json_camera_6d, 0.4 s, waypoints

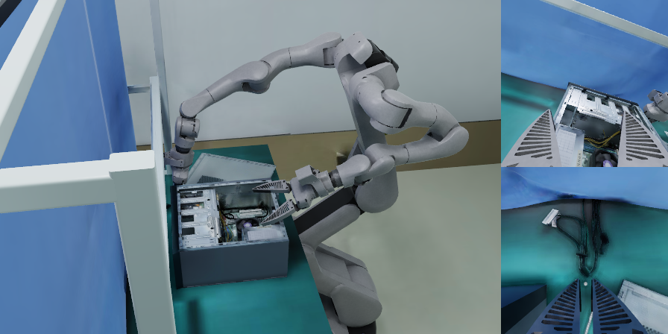R -301 133 2078, -22 82 53, -10 -55 83, 19. L 30 125 1689, -93 35 14, -20 -77 61, 119. Camera 1314, 0 -83 -56
{"right": {"position": [-0.301, 0.133, 2.078], "rotation": [-0.971, -0.124, -0.203, -0.102, -0.554, 0.826], "gripper": 0.019}, "left": {"position": [0.030, 0.125, 1.689], "rotation": [-0.324, -0.533, -0.782, -0.197, -0.770, 0.606], "gripper": 0.119}}

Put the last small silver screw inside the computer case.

{"right": {"position": [-0.299, 0.138, 2.081], "rotation": [-0.970, -0.116, -0.214, -0.115, -0.558, 0.822], "gripper": 0.020}, "left": {"position": [0.030, 0.125, 1.689], "rotation": [-0.324, -0.533, -0.782, -0.197, -0.770, 0.606], "gripper": 0.119}}
